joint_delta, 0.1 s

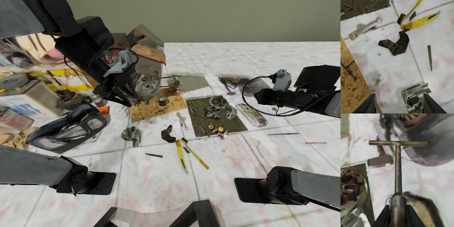R joints -17 75 38 1 -12 -7, 371 -409 141, 82 -3 -57, -6 -100 -2, 16. L joints -19 88 89 -86 33 79, 228 153 240, -11 -55 -83, -98 17 1, 43. Camera -13 4 464, 62 4 -78, 4 -100 -2

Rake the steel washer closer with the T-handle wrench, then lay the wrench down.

R457536538548510506484 L500500500500500500501
